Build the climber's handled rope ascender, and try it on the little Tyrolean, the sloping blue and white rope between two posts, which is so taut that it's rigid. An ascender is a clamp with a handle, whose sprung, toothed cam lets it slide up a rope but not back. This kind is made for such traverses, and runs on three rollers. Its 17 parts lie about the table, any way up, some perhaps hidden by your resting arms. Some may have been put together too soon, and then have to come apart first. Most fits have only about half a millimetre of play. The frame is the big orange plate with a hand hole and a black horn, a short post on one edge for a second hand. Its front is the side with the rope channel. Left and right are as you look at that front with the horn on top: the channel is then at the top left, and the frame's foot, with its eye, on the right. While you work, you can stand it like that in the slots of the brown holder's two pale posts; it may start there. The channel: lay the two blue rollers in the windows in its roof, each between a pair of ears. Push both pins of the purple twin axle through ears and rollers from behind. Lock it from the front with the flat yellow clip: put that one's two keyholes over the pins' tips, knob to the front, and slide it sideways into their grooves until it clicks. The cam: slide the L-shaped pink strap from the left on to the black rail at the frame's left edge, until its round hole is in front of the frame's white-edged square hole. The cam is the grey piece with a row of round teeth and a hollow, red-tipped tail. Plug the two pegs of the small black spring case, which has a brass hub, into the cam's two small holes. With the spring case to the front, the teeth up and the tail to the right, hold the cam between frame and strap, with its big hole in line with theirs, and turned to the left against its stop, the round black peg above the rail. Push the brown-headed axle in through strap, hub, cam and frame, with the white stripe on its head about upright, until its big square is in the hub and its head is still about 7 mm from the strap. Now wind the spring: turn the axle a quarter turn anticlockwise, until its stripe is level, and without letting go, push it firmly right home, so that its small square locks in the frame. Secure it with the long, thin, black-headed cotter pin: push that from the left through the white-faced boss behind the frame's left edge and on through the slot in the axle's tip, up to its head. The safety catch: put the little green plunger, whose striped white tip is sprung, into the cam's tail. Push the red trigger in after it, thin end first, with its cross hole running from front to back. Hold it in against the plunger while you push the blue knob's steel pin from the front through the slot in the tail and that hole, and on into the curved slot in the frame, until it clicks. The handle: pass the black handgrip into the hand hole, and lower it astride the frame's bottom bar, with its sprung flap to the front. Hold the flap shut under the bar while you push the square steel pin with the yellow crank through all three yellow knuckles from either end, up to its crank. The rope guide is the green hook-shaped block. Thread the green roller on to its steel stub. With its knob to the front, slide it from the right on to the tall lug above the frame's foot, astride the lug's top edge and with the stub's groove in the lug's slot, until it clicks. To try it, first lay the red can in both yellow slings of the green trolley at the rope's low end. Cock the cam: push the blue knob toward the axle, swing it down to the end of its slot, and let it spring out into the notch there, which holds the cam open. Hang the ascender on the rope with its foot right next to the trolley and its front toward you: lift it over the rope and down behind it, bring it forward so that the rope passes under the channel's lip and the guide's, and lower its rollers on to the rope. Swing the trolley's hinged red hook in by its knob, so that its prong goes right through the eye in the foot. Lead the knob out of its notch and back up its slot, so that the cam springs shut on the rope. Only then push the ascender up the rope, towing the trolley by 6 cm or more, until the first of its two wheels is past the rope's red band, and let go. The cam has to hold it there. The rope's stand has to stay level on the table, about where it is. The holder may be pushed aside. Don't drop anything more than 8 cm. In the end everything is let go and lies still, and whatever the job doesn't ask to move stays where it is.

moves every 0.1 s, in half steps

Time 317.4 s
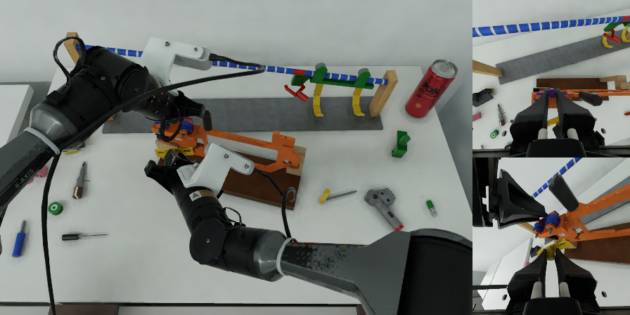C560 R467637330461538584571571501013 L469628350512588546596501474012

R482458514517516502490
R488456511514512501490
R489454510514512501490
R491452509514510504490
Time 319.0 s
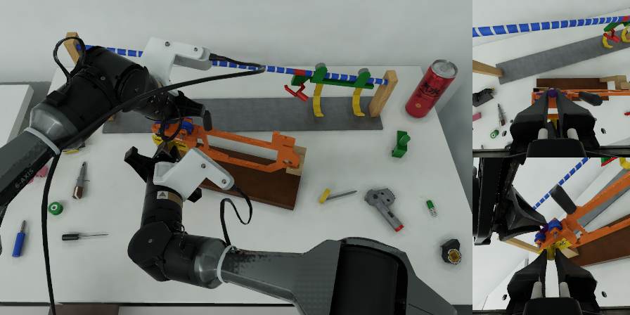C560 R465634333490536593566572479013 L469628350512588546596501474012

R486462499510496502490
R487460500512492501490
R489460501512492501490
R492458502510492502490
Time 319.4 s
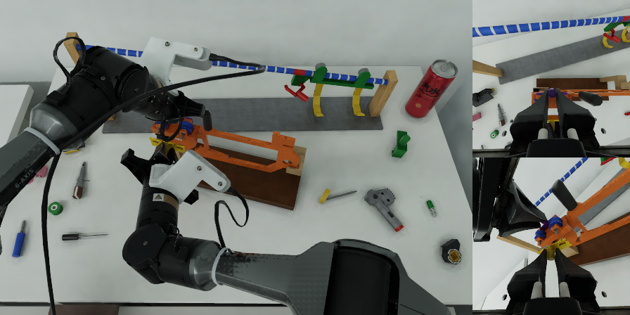C560 R463635332490536593567571479013 L469628350512588546596501474012

R492456502511492503490
R493456504511494503490
R495456503511494503490
R495458503511494503490
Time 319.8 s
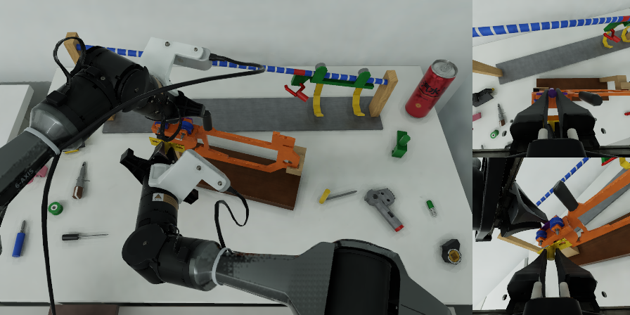C560 R463635332490536593567571480013 L469628350512588546596501474012

R495464503508494502490
R494476501507494501490
R496490500
hold
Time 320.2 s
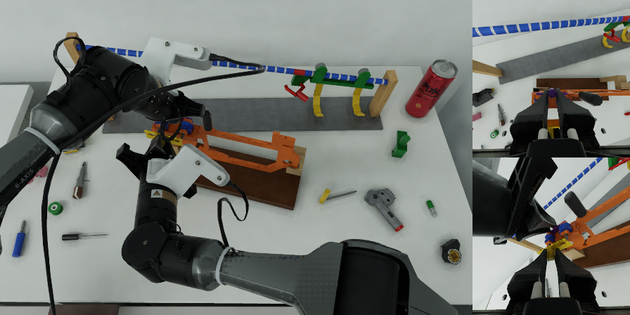C560 R463629333487532594566573484013 L469628350512588546596501474012

R500504500
R500506500
hold
hold
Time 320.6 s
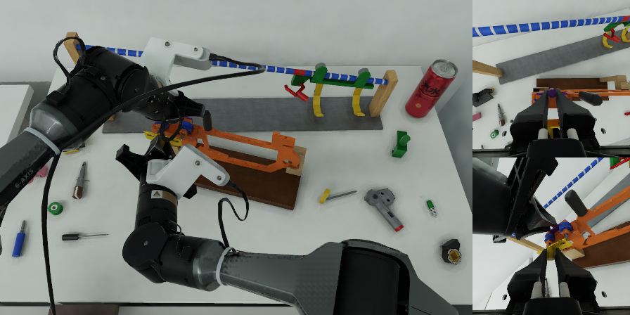C560 R462630333487532594567573485013 L469628350512588546596501474012

hold
R503506505
R505510509496502500490
R505510509
R506510511
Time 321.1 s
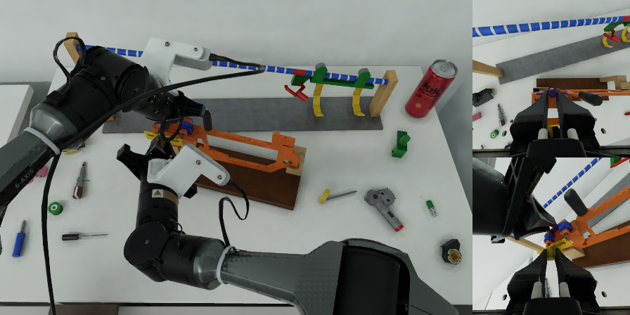C560 R462630333486532594567573485013 L469628350512588546596501474012

R506512511
R506512511495502498490
R507514510495504498490
R506514508
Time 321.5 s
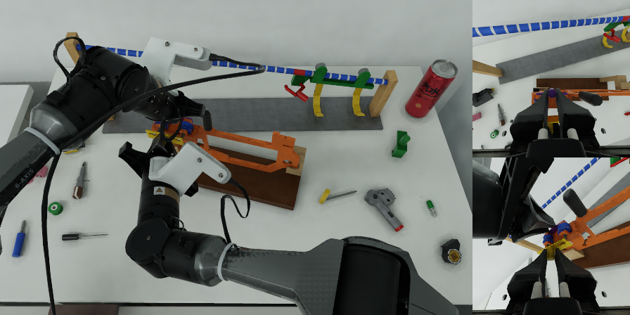C560 R463631334487533593567573484013 L469628350512588546596501474012

R505512504
R503510505
R503510505
R503510505
R503510505
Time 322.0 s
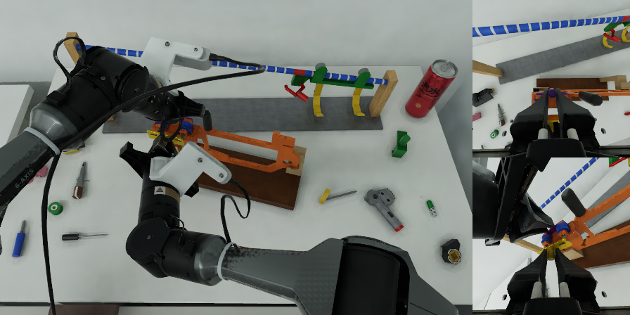C560 R463632334487534593567572483013 L469628350512588546596501474012

R502506504
hold
hold
hold
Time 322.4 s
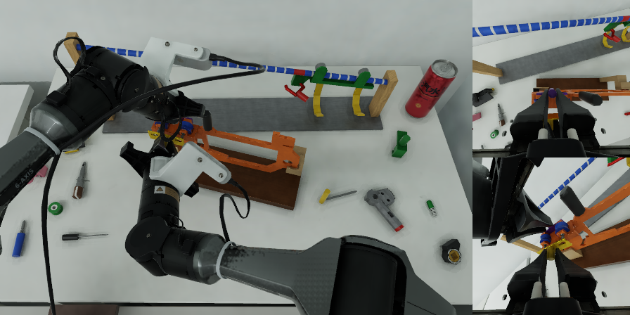C560 R463632335488535593567572482013 L469628350512588546596501474012

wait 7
R499502498
R497502495
R497502495
R497500495
R495500496
R495500496
R495500496
R497500495
R497500495
R497500495
hold
hold
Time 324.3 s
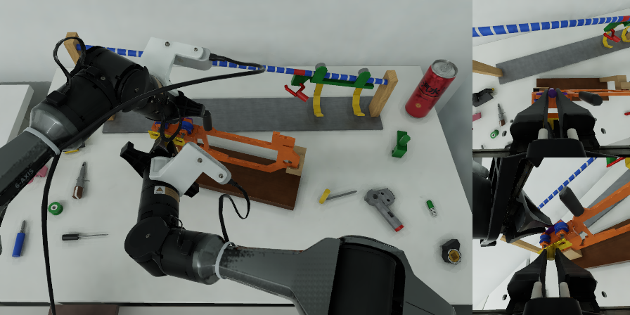C560 R463632334488535593567572482013 L469628350512588546596501474012

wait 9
R502500504
R502500508
R502502508499498498490
R503502510
R503500510
R502500512
R502500512
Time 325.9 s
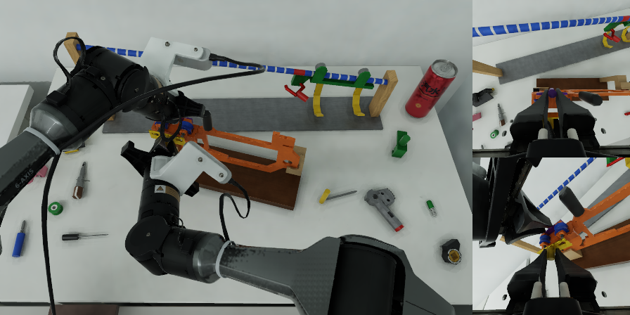C560 R463632335488535593567572481013 L469628350512588546596501474012

R503500514
R503500514
R501500515
R504500516
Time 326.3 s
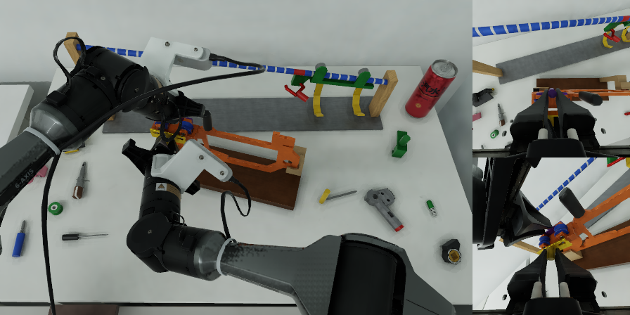C560 R464632336488535593567572481013 L469628350512588546596501474012

R506498520
R505500518
R503502514
R504500512
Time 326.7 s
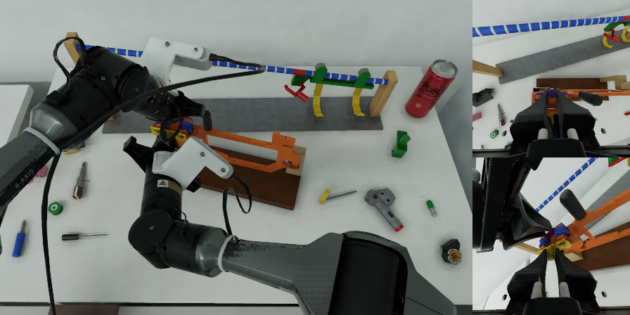C560 R464632337488535593567572481013 L469628350512588546596501474012

R503500510
R503502510
R502500508
R500500504
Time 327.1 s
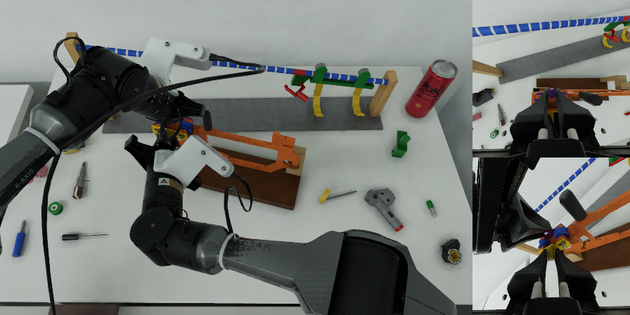C560 R464632338488535593567572481013 L469628350512588546596501474012

hold
hold
hold
R502500504
R502500504
R502500504
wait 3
R504502498
R503504494
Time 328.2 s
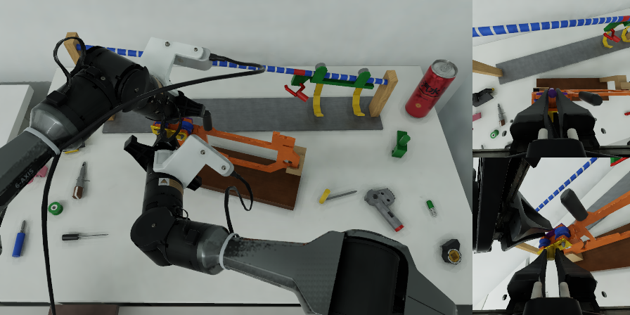C560 R464633338487535593568571482013 L469628350512588546596501474012

R505504493
R508504494
R513504495
R516504496
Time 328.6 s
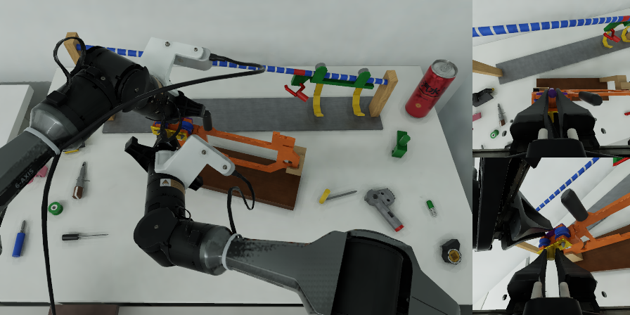C560 R464633337486535593568571484013 L469628350512588546596501474012

R518504495
R520504496500506500490
R520502496499508498490
R522500495499508498490
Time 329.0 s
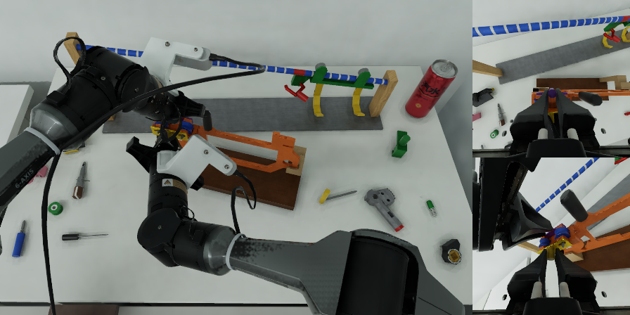C560 R464632337484535592568572485013 L469628350512588546596501474012

R522502495499508498490
R520502496500508500490
R521502498500510500490
R521502498500510500490
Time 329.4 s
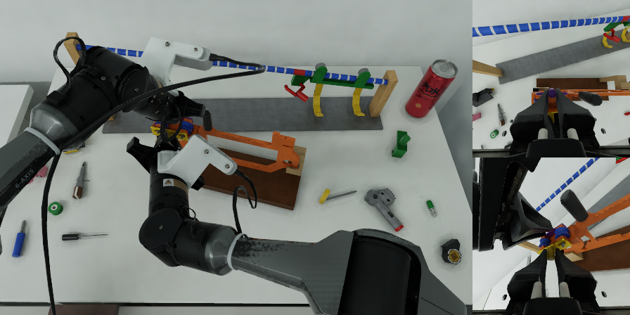C560 R464632337483535592568572485013 L469628350512588546596501474012

R521502498500510500490
R521502498500510500490
R521502498499510498490
R519502497499510498490
R519500497499510498490
R521500498499510498490
R519500497499510498490
R519500497499510498490
R520500499499510498490
R520500499499510498490
R519500497499510498490
R514498497500510500490
R510496497500508500490
R505496497500508500490
R504496498500508500490
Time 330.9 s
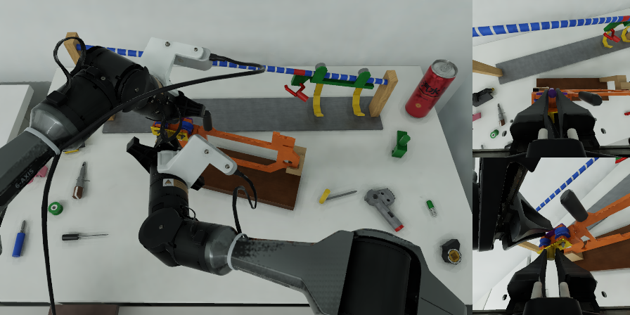C560 R464632337483535592568572485013 L469628350512588546596501474012

R502496499500508500490
R500496500502508499490
R496496500503506501490
R491496500
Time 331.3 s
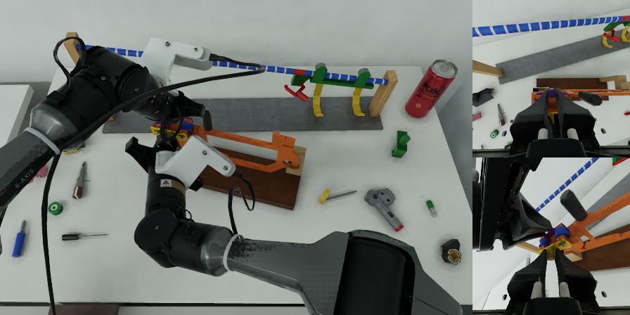C560 R464632337486535593568572484013 L469628350512588546596501474012

R497498506
R501502511500502500490
R496498509
R494492510
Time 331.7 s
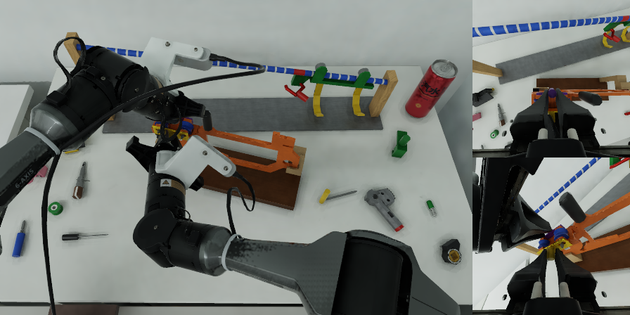C560 R465632337487534593568572483013 L469628350512588546596501474012

R494498510
R494506510
R494506510
R496502509
R498498508
R498498508
R498500508
R498500508
R498500508
R498500508
R498500508
R498500508
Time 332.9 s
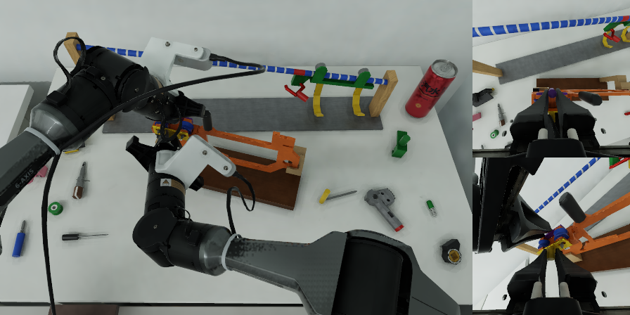C560 R465632337487535593568571482013 L469628350512588546596501474012

R498500508
R498500508
R497500506
R497500506
R497500506
R497500506
R497500506
R496502502
R494506497
R495504496
R500504496
R503506496
R507506496
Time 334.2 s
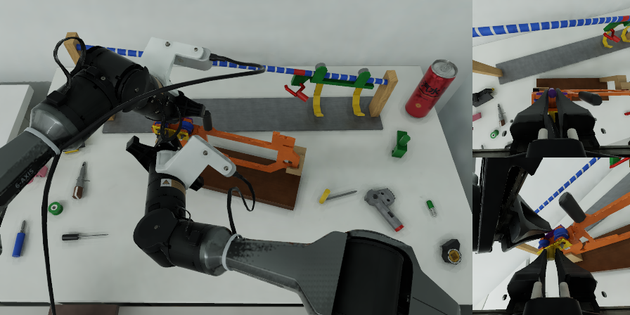C560 R465632337487534593568572483013 L469628350512588546596501474012

R510506497
R512504496
R513506495
R516506496
